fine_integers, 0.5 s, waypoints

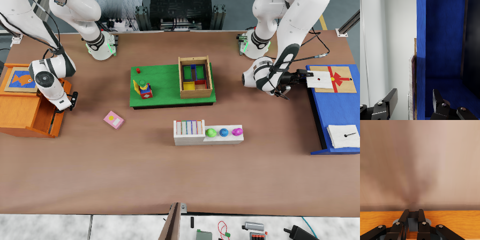R 433 -680 50, -1 -34 -94, 100 -4 0, 17. L 315 719 172, -1 100 0, 0 0 -100, 58. Camera 853 32 1049, -32 -1 -95, 0 100 -1
43331,-67957,4966,20782,19915,-3601,1746,31463,71899,17196,-15748,-100,122,5769

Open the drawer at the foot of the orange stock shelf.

43727,-58623,4973,20796,19920,-3603,6,31574,71982,17235,-15738,-89,134,2
